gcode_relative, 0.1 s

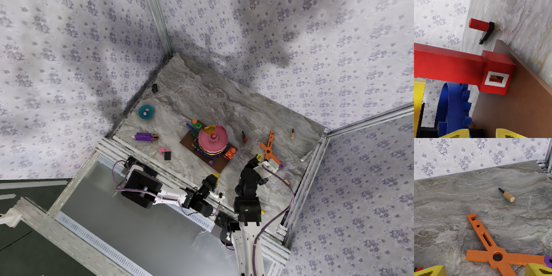R 341 -233 259, 89 -24 -39, -26 -97 -1, 42. L 190 -94 78, 96 -17 -22, -26 -27 -93, 13. Camera 168 -44 942, 20 11 -97, 50 -87 0

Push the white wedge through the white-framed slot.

T1 G91 G1 X4.6 Y-10.7 Z-6.0 A0.2 B0.8 C-0.4 S41.4
T2 G91 G1 X0.0 Y0.0 Z0.0 A0.0 B0.0 C0.0 S12.2
